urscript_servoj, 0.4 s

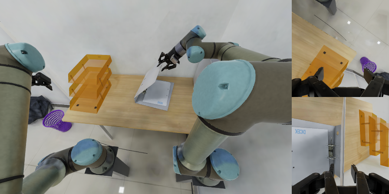R joints 87 -83 99 -115 -54 14, 571 -36 288, 14 60 -79, 17 77 61, 41. L joints 114 -126 110 -90 -89 -5, 212 553 393, 22 14 -97, -50 86 1, 88. Camera -102 -11 771, 63 9 -77, 9 -100 -5
servoj([1.5262, -1.4421, 1.7298, -2.0083, -0.9352, 0.2413]) # right
rq_move(137) # right
servoj([1.9925, -2.1970, 1.9253, -1.5681, -1.5486, -0.0869]) # left
rq_move(0) # left

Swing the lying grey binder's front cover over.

servoj([1.5395, -1.4290, 1.7426, -2.0429, -0.9375, 0.2605]) # right
rq_move(168) # right
